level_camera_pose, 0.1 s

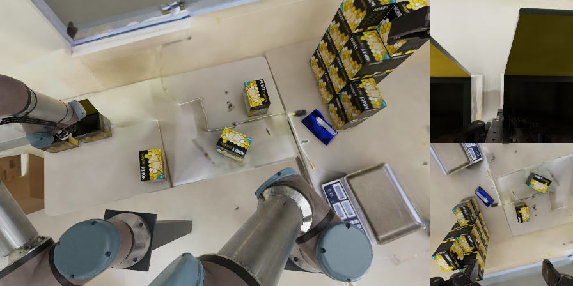R 339 352 297, 2 89 46, -100 -2 8, 88. L -734 1078 407, 6 100 6, 97 -8 24, 9. Camera 1192, -3 95 30, 100 3 0
R585588324502589546400498508088 L316769352506600506597492524009

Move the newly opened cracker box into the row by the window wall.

L317770352506600506597492524000
